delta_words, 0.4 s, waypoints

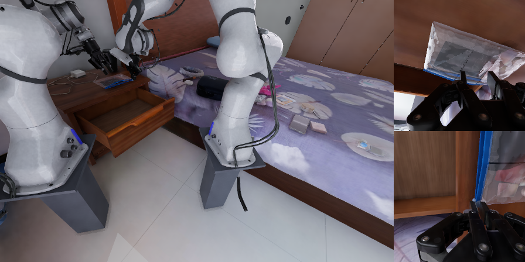R -359 432 989, -15 98 15, -82 -21 52, 12. L -482 390 939, 48 87 -11, 21 1 98, 42. Camera 814, 7 64 76, 99 -11 0

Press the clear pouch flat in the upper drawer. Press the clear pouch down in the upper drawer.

R right 1 near 2 tipaway 0 close 12 L left 6 down 15 away 6 tipaway 1 tipleft 1
